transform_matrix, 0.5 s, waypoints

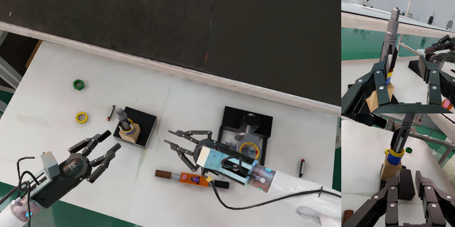R 436 46 182, 29 92 -27, 93 -19 33, 24. L 391 202 199, 78 -62 4, -61 -76 24, 49. Camera 232 5 931, 34 7 -94, 20 -98 0
right matrix: -0.249 0.925 0.286 0.436 0.339 -0.194 0.921 0.046 0.907 0.326 -0.266 0.182; gripper: 0.024
left matrix: 0.116 -0.609 0.785 0.391 0.214 -0.756 -0.619 0.202 0.970 0.240 0.043 0.199; gripper: 0.049

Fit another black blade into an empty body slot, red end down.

right matrix: -0.550 0.795 0.256 0.440 0.534 0.099 0.840 -0.065 0.642 0.598 -0.479 0.191
left matrix: 0.582 -0.671 0.459 0.344 0.155 -0.463 -0.873 0.206 0.798 0.580 -0.165 0.244; gripper: 0.050
